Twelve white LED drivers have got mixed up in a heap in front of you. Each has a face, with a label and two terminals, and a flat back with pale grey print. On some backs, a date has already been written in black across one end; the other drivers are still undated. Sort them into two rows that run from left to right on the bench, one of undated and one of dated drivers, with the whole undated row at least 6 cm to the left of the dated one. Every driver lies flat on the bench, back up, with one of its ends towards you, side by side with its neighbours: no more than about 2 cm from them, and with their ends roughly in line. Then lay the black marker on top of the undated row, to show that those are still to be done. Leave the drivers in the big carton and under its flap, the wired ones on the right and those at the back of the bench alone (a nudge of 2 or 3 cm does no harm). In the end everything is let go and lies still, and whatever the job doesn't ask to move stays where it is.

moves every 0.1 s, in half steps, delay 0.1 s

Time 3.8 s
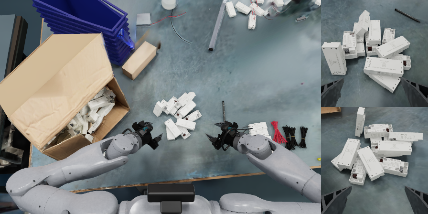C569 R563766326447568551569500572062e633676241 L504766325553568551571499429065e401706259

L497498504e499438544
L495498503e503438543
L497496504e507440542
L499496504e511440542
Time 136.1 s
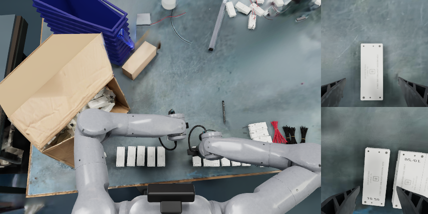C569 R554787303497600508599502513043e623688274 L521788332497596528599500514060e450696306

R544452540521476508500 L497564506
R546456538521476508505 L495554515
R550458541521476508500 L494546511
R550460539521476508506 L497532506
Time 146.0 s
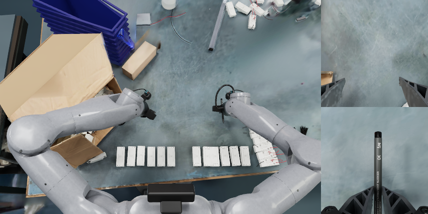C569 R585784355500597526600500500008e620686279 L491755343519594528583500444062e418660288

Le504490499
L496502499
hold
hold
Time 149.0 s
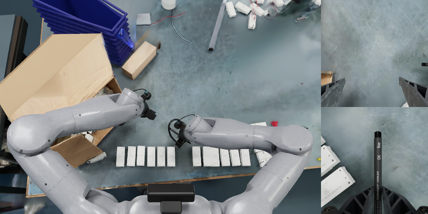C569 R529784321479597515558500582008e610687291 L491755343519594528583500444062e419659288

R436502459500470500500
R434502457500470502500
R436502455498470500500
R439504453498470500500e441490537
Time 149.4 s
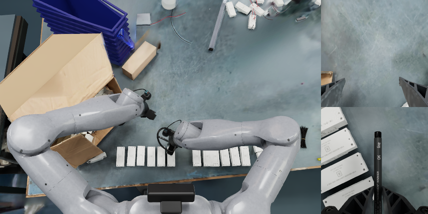C569 R517785314476597511540499591008e601685298 L491755343519594528583500444062e419659288

R436504457500470502500e435486536
R439508462500468500500
R439514462500470500500
R445526463500470498500
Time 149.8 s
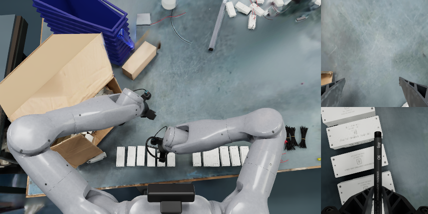C569 R504785306474596506521500598008e589684304 L491755343519594528583500444062e419659288

R452534462498470498500e427504523
R470540473498476500500e443500517
R486540488500480500500
R497534495500490498500
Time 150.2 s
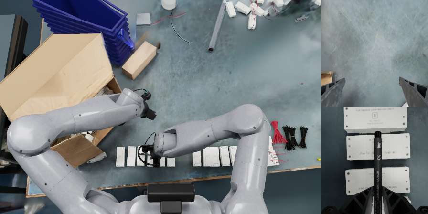C569 R496792301473596501502500600008e578685308 L491755343519594528583500444062e419659288

R499528494
R499522494
R499518494
R499512496498498500514
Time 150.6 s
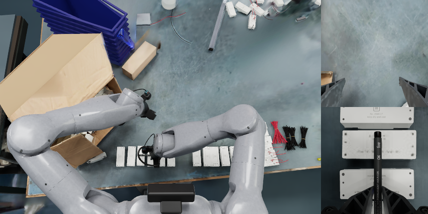C569 R496796301474597501500499600008e575687308 L491755343519594528583500444062e419659288

R499506496498498500514
R499504496500500500509
R499502494
R499502492
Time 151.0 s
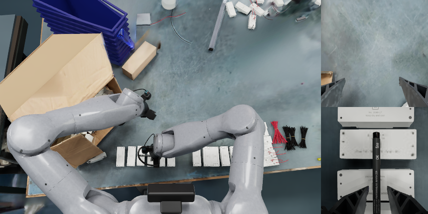C569 R496797301474597501500499600021e575688308 L491755343519594528583500444062e419659288

R499502494
R499502496
R499476494
R501450494
R508416501500498502507
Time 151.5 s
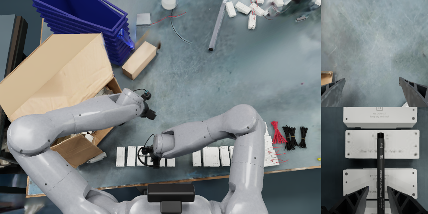C569 R496794300475597500500500600021e576685308 L491755343519594528583500444062e419659288

R517398505500500502507
R521394506502500502510
R523400506502500500507e536412480
R515442505e516440486
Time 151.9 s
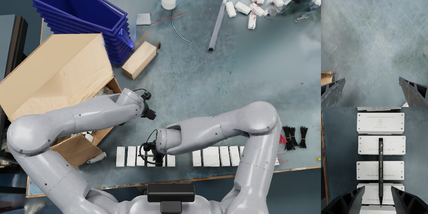C569 R500775300474597499500501600032e583674306 L491755343519594528583500444062e419659288

R505480507
R503500496
R501502496
hold
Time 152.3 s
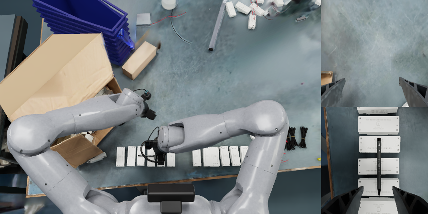C569 R501770301474597500500500600033e585667305 L491755343519594528583500444062e419659288

hold
hold
hold
hold
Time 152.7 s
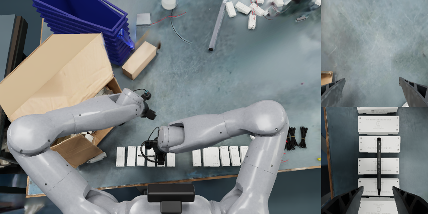C569 R501770301474597500500500600033e585667305 L491755343519594528583500444062e419659288

hold
hold
hold
hold
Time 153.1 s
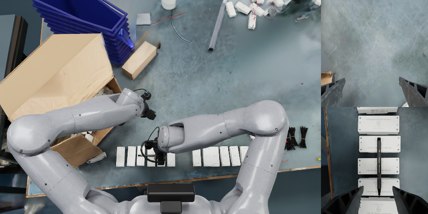C569 R501770301474597500500500600033e585667305 L491755343519594528583500444062e419659288

hold
hold
hold
hold
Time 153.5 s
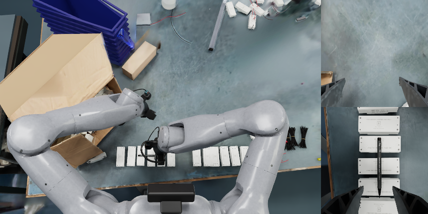C569 R501770300474597500500500600033e585667305 L491755343519594528583500444062e419659288

done
